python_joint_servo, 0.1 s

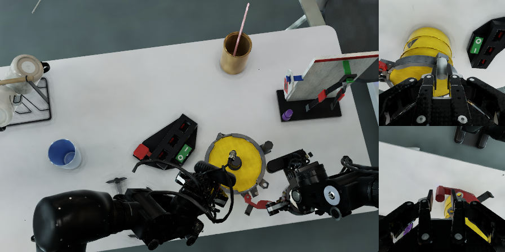R joints 118 -30 -60 116 -21 16 -23, 243 -237 170, 1 0 -100, -22 98 0, 35. L joints -105 -5 25 -93 27 -3 38, 324 -49 169, 33 -25 -91, 60 80 0, 18. Camera 184 16 1219, 27 -4 -96, -14 -99 0
right.servo_j([2.062, -0.528, -1.042, 2.016, -0.360, 0.283, -0.394])
right.gripper.move(0.035)
left.servo_j([-1.826, -0.092, 0.443, -1.616, 0.468, -0.051, 0.656])
left.gripper.move(0.018)

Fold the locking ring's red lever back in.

right.servo_j([2.041, -0.520, -1.041, 2.010, -0.366, 0.269, -0.392])
right.gripper.move(0.036)
left.gripper.move(0.000)
